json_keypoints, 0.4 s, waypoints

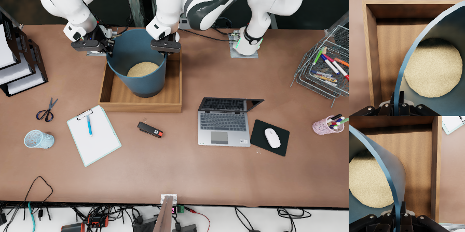R 278 -308 264, -2 13 -99, -5 -99 -13, 9. L 283 -21 268, 0 -9 -100, -3 -100 9, 9. Camera 833 30 931, -32 0 -95, -2 100 0
{"right": {"points": [280.1, -323.1, 383.1, 278.9, -293.4, 265.9, 277.6, -322.0, 262.2]}, "left": {"points": [283.9, -9.9, 388.0, 283.1, -35.0, 269.7, 283.9, -6.4, 267.2]}}

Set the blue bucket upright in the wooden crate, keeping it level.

{"right": {"points": [283.8, -318.2, 370.8, 284.2, -295.8, 252.5, 283.8, -315.7, 250.4]}, "left": {"points": [285.9, -9.4, 364.4, 286.1, -31.4, 246.0, 286.4, -11.0, 244.0]}}
